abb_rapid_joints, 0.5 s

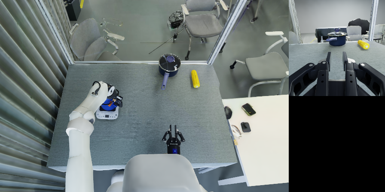R joints 3 -15 39 -87 61 37 -25, 410 -186 132, 100 -7 7, -6 -100 -4, 27. L joints -90 9 -134 -38 38 -12 -47, 585 160 201, 25 -14 -96, 52 85 1, 28. Camera 45 15 1211, 48 -3 -88, -3 -100 1
T_ROB_R: MoveAbsJ [2.9,-14.8,38.8,-86.6,61.4,37.1,-25.4], vmax, fine, tool0;
T_ROB_R: g_MoveTo 26.8;
T_ROB_L: MoveAbsJ [-90.4,9.2,-134.2,-37.9,38.5,-11.7,-47.3], vmax, fine, tool0;
T_ROB_L: g_MoveTo 28.0;

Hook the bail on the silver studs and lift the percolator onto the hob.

T_ROB_R: g_MoveTo 26.3;
T_ROB_L: MoveAbsJ [-102.2,19.2,-135.5,-56.2,38.1,-7.8,-46.8], vmax, fine, tool0;
T_ROB_L: g_MoveTo 28.9;
